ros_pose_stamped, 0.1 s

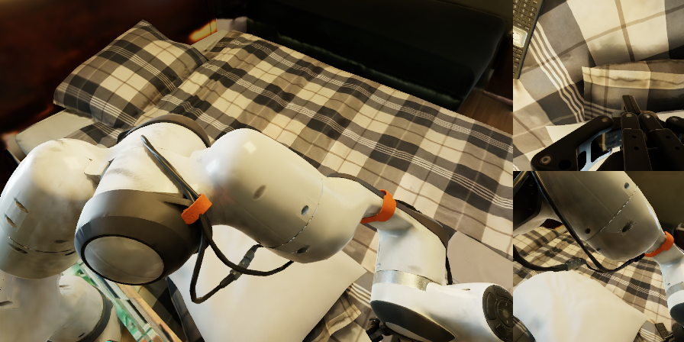R 428 -479 480, 5 22 -97, -95 31 2, 0. Camera 117 -393 1230, 48 42 -77, 66 -75 0
pose: {position: {x: 0.4279, y: -0.4791, z: 0.4801}, orientation: {x: -0.582, y: 0.805, z: 0.074, w: 0.086}}
gripper: {position: 0.0001}

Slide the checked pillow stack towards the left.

pose: {position: {x: 0.4362, y: -0.4875, z: 0.4442}, orientation: {x: -0.587, y: 0.800, z: 0.075, w: 0.098}}
gripper: {position: 0.0003}
